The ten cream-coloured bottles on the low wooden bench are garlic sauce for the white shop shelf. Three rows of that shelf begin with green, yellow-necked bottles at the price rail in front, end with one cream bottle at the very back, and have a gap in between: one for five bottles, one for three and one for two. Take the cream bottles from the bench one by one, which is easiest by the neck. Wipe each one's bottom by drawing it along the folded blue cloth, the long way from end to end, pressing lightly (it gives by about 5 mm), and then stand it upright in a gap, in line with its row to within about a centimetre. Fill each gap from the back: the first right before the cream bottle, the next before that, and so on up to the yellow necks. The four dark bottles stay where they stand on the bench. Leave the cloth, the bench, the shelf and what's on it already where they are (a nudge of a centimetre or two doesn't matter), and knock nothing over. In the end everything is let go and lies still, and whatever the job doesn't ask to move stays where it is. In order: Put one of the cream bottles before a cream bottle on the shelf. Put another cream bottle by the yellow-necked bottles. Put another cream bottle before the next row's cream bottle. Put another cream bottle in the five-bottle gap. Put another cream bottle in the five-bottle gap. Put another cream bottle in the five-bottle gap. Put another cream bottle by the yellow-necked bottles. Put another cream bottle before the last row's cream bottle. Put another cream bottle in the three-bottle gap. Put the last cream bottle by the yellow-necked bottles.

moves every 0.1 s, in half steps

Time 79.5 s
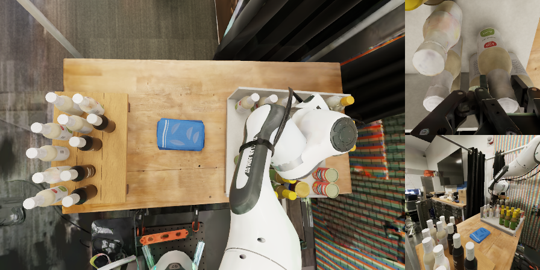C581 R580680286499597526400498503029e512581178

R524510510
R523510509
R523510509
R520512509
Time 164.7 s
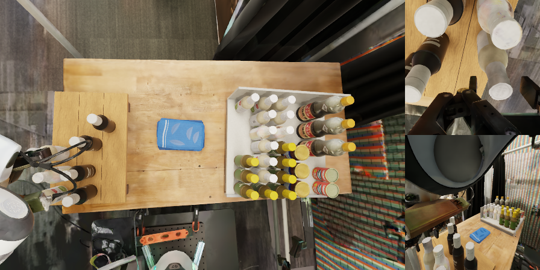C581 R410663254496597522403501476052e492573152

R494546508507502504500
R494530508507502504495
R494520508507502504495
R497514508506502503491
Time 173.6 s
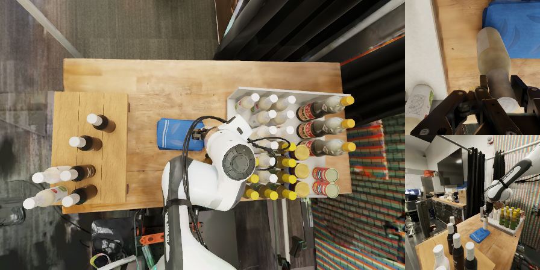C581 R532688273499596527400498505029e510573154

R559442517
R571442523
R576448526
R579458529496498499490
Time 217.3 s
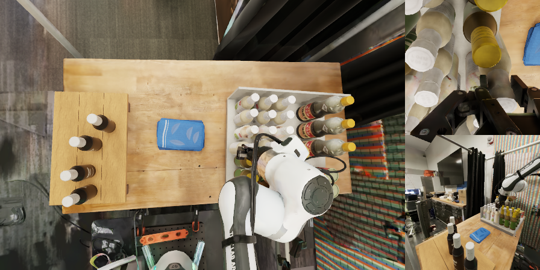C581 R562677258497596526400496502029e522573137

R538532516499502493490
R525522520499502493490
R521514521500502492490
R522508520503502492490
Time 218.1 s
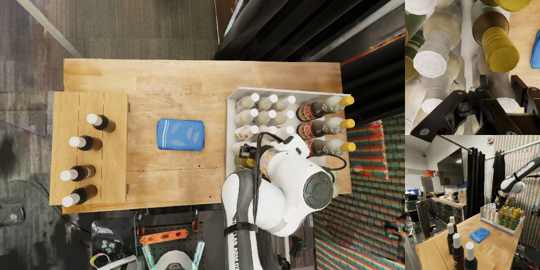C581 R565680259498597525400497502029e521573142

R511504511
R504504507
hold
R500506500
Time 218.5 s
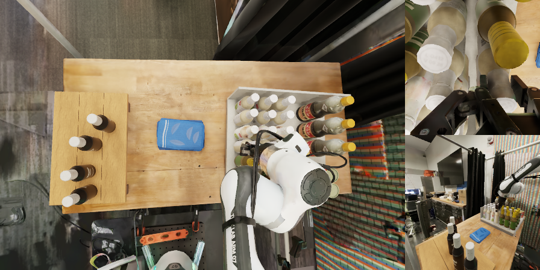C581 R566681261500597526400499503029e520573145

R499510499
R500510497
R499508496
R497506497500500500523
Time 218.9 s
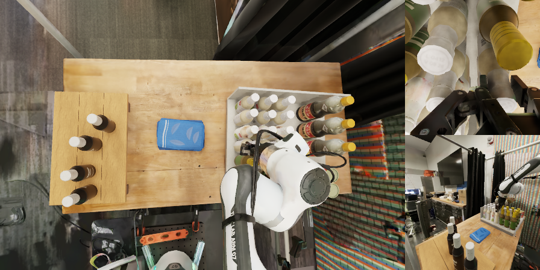C581 R567682261500597526400499503029e519573146

R496504496500500500523
R496504496500500500523
R496504493499500501517
R494484491499500501508
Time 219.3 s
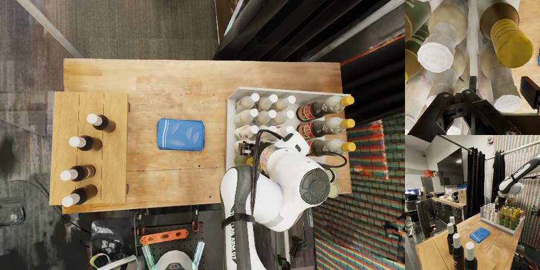C581 R567682262501596526400500503053e519573146

R494464491
R494440491
R494424489
R494414483497502503529
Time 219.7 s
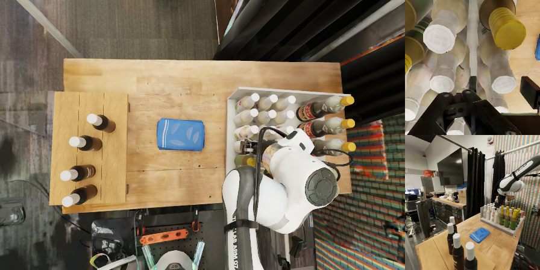C581 R567675263501596528400500502053e520573143

R496412479496502501529
R497412477494502503527
R497414477494502503518
R497414477493502501510
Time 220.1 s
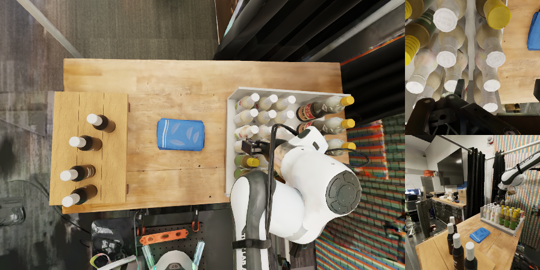C581 R566664263499596529400499502079e522573137

R500416477493504499500
R500440477493504499500
R500466477493504499500
R502486476493504499500
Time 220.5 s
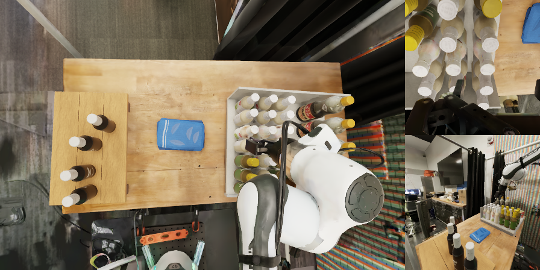C581 R566654263499596529400498501081e523574134

R504496476492504497500
R503498477492504497500
R503498477492504497500
R502496482494502500500
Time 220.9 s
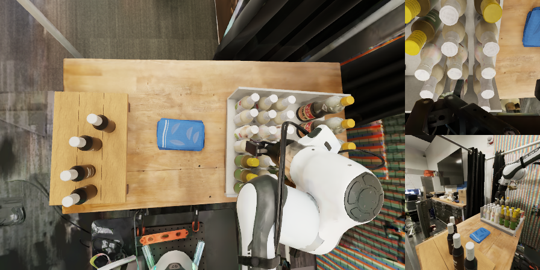C581 R566654262500596527400499502081e522574133

R502496487
R501496493
hold
hold
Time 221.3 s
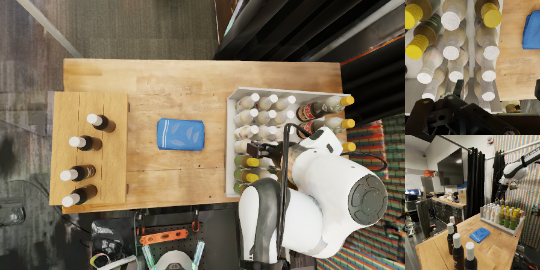C581 R566654260499597526400499503081e522574132

hold
hold
hold
hold
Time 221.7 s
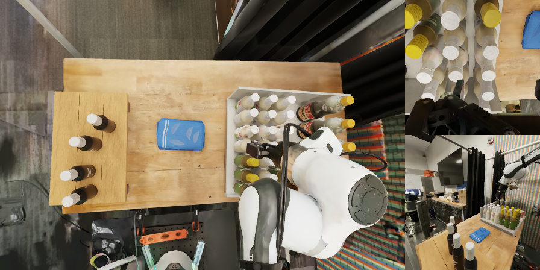C581 R566653260499597526400499503081e522574132

hold
hold
hold
hold
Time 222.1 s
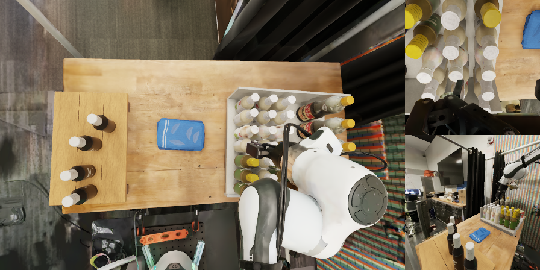C581 R566653260499597526400499503081e522574132

hold
hold
hold
hold
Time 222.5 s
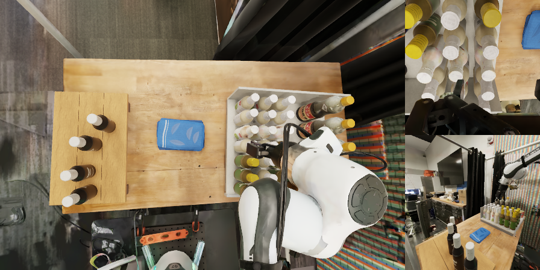C581 R566653260499597526400499503081e522574132

done
